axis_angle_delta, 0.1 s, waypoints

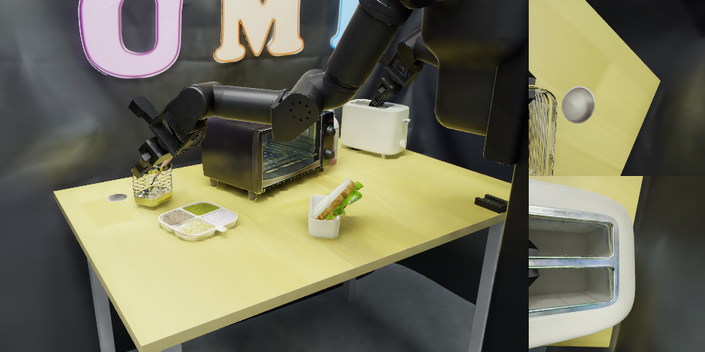R 643 -358 167, 55 13 -82, 24 -97 0, 10. L 576 538 107, 61 37 -71, 53 -85 1, 4. Camera -618 888 533, 80 -49 -34, -53 -85 0

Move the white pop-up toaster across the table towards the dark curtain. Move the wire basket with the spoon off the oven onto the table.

right position: 0.2 0.1 -0.7; rotation: 0.11 -0.22 0.97 0.4; gripper: 2.4
left position: -0.3 0.2 -1.4; rotation: 0.57 0.80 -0.17 0.8; gripper: 2.7
